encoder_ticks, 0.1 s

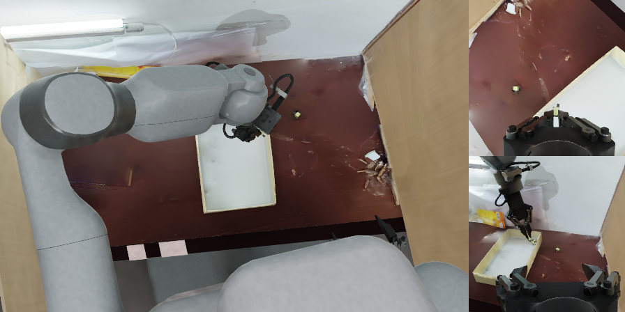R joints 9 -70 -146 140 6 29 10, 125 -219 222, 85 13 -51, 14 -99 -2, 89. L joints -37 -91 106 -88 -40 15 33, 372 -102 90, -6 -20 -98, -66 75 -11, 9. Camera 123 16 1340, 16 -4 -99, -23 -97 0
2156,1246,381,3646,2116,2372,2159,89,1630,1007,3249,1050,1598,2220,2427,9

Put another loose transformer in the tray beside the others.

2156,1246,381,3646,2116,2372,2159,89,1658,1011,3226,1111,1718,2147,2515,4
